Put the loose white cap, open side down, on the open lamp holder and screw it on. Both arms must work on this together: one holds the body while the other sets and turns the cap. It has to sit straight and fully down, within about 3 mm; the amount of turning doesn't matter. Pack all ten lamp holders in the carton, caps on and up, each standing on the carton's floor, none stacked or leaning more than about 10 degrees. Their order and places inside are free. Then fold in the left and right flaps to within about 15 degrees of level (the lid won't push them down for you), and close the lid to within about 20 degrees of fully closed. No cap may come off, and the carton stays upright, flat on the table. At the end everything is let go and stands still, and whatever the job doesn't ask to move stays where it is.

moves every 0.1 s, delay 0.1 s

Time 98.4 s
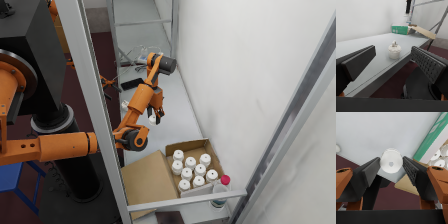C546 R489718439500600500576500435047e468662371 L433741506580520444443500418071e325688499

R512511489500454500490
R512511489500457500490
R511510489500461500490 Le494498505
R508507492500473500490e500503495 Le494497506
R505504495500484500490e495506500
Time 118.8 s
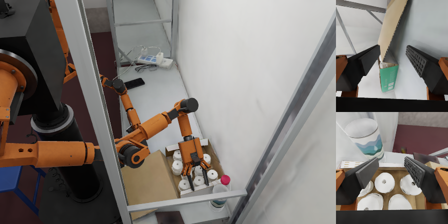C546 R537735364525568431406500466055e466668365 L478744418539533414484594529055e373701512

hold
hold
hold
R500492500 L502500492500500500483
R500484500 L505500484500500500483
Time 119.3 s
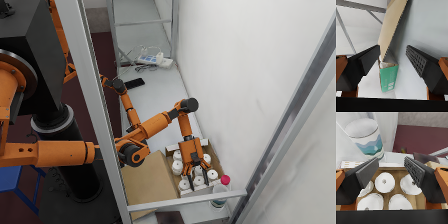C546 R538735365525568431406500465055e466668365 L478744417539533414484594529053e374701512

R498471510501496500500 L508499476500500500488e518499501
R497461520502493501500 L510499471e523499504
R496458534503489501500 L508498475500500501500
R495457546504485502500 L506496477499500503500
R495457551504482502500 L497485485495496512500e502500496
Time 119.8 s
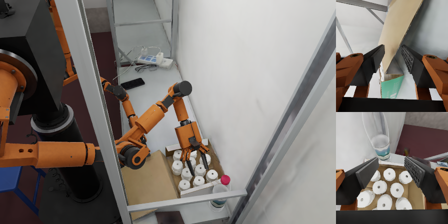C546 R536717376533571438412499453055e467668364 L482744405539534414481594528037e380701509

R496458551503480501500e495494516 L489474492491493520500e489501497
R497460553501477499500e493496517 L491465497486490529500
R497461554500475498500 L497458499482487538500
R498461553499474499500 L510457503480486540500
R499461552499474498500 L519460506480485540500e514497486
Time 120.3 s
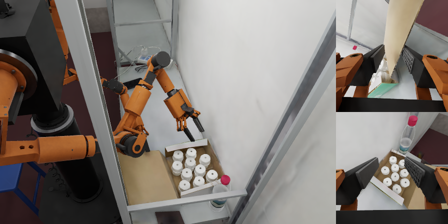C546 R535696403554573458439500421055e465664371 L480727402537533413432573499037e377701501

R499468544500478498500 L528466509481485541500e526496494
R499474536500482499500e496496510 L536471511482485540500
R499482524500488499500e494499509 L542479513482485538500
R499490516500493499500 L544485513482485537500e538492500
R500496507500497500500 L546492515482484535500e535492508
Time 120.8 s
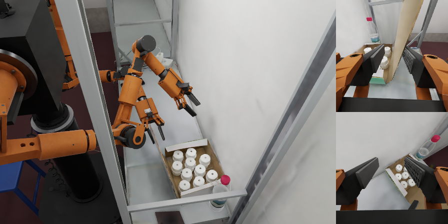C546 R534682422567571478468500405055e465661375 L497713407537529412408498460037e389698492

L547497517482484532500
L546503515481484531500
L546506514480484529500e527490504
Re494503503 L541511513481486526500e526492513
Re494504504 L538515513483488523500
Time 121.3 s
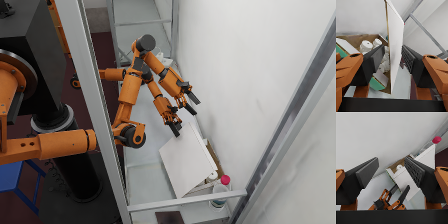C546 R534681423567571479470500405055e465661376 L521714415546523414444433451037e405693493

L533516511483490520500
L528516509484491518500e524490512
L524517508486492516500e523490516
L523518509488493514500
L517513506490494511500
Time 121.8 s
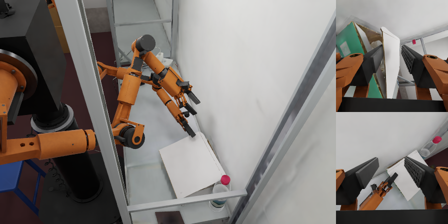C546 R534681423567571479470500405055e464661376 L536724420553517417480408468037e417688498

L512508504493496507500
L505502509497498503500e505498514
L498500514e496506520
L493501520
Re495503503 L492501523
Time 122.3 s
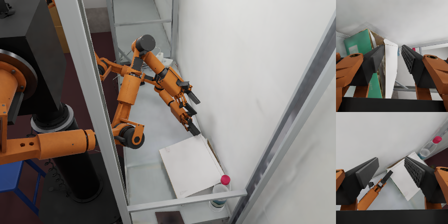C546 R534681423567571479470500405055e464662377 L539726425556515419489404475037e421686503

Re495503503 L489497534
L486493542
L488496534e484508529
L492498522e490504522
L495499510
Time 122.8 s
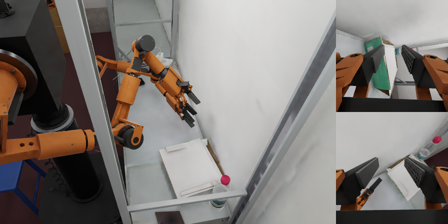C546 R534681423567571479470500405055e463662377 L534724441556515419489404475037e414690514

L499500502
L500500500
hold
hold
hold
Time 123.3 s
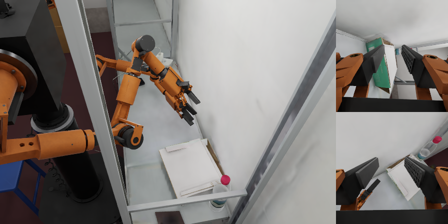C546 R534681423567571479470500405055e463662377 L534724443556515419490404475037e413691516

hold
hold
hold
hold
hold
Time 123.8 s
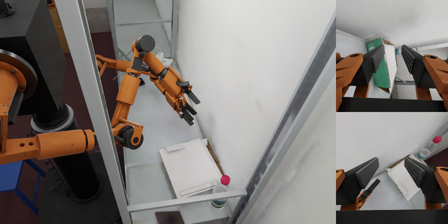C546 R534681423567571479470500405055e463662377 L534724443556515419490404475037e413691516

hold
hold
hold
hold
hold
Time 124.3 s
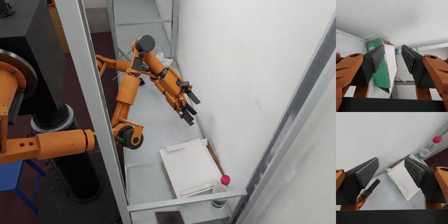C546 R534681423567571479470500405055e463662377 L534724443556515419490404475037e413691516

done
